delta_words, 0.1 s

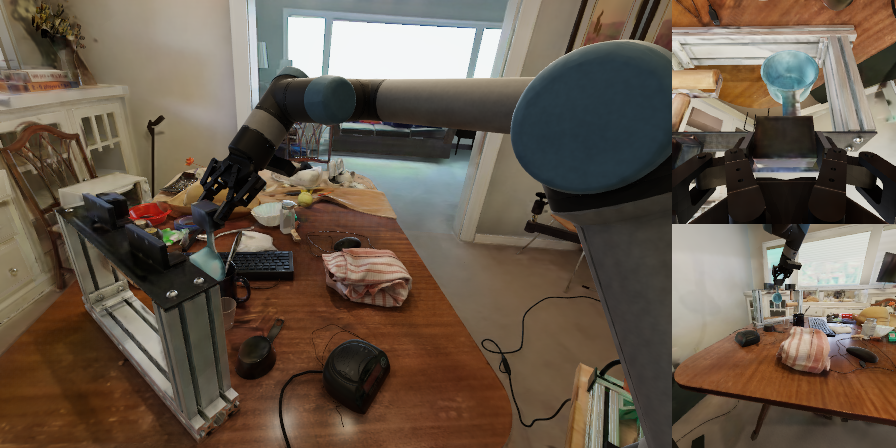R -201 249 532, -43 71 -55, 79 0 -62, 49. Camera 563, 3 44 90, 100 -8 0

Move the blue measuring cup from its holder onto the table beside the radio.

R right 27 down 6 near 21 tipaway 8 ccw 7 tipright 1 close 40
